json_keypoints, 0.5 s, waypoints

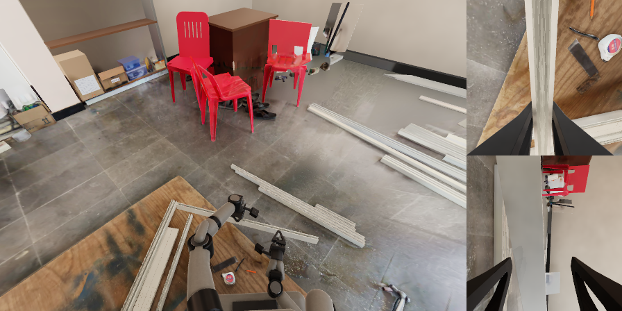R 424 -137 258, 97 -22 -13, 12 -4 99, 64. L 530 68 246, -14 4 -99, -94 30 15, 18. Camera -48 72 1340, 70 1 -71, -1 -100 -3
{"right": {"points": [308.3, -110.6, 274.2, 419.2, -134.6, 216.9, 429.6, -138.4, 300.1]}, "left": {"points": [547.5, 63.5, 364.7, 512.4, 73.8, 248.8, 548.6, 62.4, 243.2]}}

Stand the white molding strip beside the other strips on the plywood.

{"right": {"points": [259.6, -127.8, 290.5, 359.0, -149.4, 213.9, 383.9, -155.2, 294.9]}, "left": {"points": [519.9, 99.2, 348.5, 495.4, 100.8, 230.6, 515.1, 98.2, 228.2]}}
